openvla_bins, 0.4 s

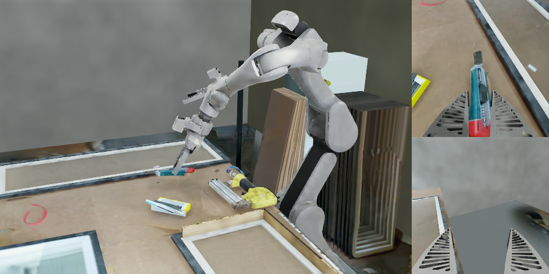R -94 -196 2342, -92 31 26, 14 -34 93, 119. L -120 125 1861, -47 83 31, 0 -35 94, 48. Camera 828, 0 -94 -34

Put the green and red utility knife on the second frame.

128 128 128 128 128 128 252 75 108 183 127 176 146 11
